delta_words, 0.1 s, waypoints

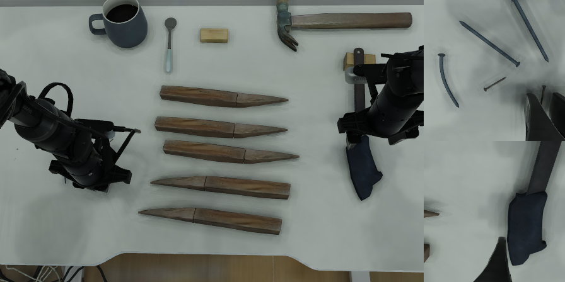R 259 754 339, 0 100 1, 100 0 8, 69. L -241 830 286, 0 100 0, 99 0 -15, 16. Camera 842, -3 91 41, 100 3 0

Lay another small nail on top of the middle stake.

R up 1 near 1 ccw 1 tipleft 1 open 1 L right 1 away 2 tipaway 0 close 16
